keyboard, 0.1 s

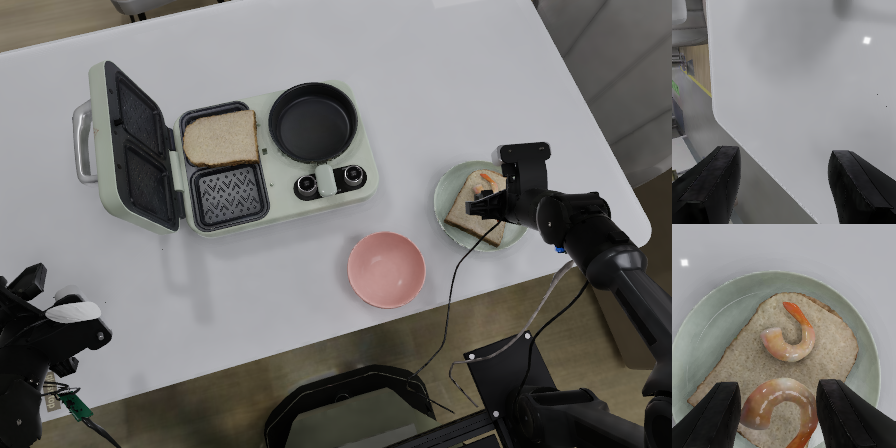R 269 679 261, -5 89 45, 100 1 9, 41. L -387 567 87, -29 63 72, 22 77 -60, 49. Camera 763, -1 95 31, 100 1 0

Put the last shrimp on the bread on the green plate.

R> x1
